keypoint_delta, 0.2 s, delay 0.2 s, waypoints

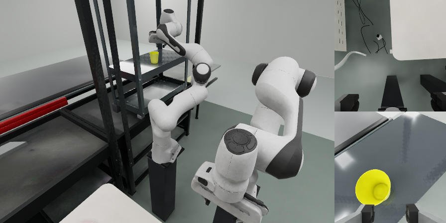R -52 344 1467, -22 88 43, 96 12 24, 36. L 164 553 304, 1 100 0, -79 1 61, 78. Camera 861, 0 54 84, 100 0 0

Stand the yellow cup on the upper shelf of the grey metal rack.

R500506503493498498501501502
